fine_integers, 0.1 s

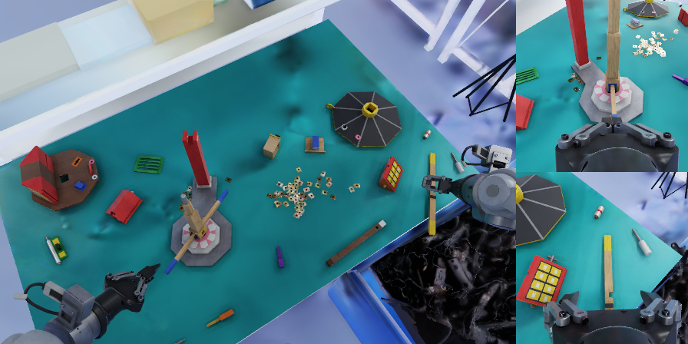R 496 -500 61, 45 -16 -88, -34 -94 0, 90. L 361 206 112, 58 -47 -66, -63 -78 1, 0. Camera 167 11 906, 45 -5 -89, -12 -99 0
49577,-49953,6068,29274,-5061,7373,8980,36141,20626,11209,24843,-8698,11173,0

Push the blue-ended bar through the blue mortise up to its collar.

49570,-49941,6063,29270,-5049,7366,8980,35662,21300,10341,25021,-8859,10774,0
